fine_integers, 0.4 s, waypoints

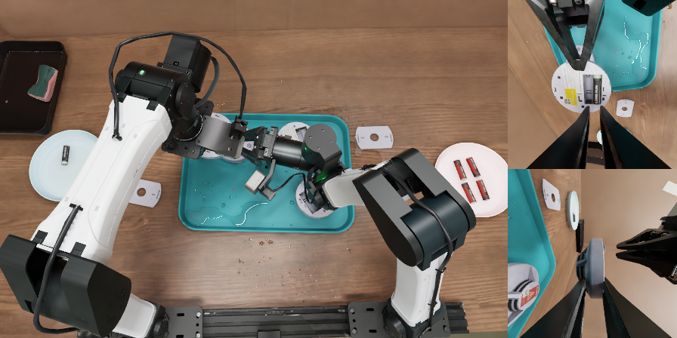R 356 78 145, 29 96 -2, -11 6 99, 23. L 343 141 192, 17 -5 -98, -94 28 -18, 14. Camera 63 35 809, 33 0 -94, -3 -100 -1
35649,7772,14485,1720,20539,19735,2265,34268,14085,19204,-18138,24240,-2234,1444

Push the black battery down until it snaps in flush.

35652,7770,14481,1743,20532,19731,0,34457,14179,16522,-18717,24919,-1698,632
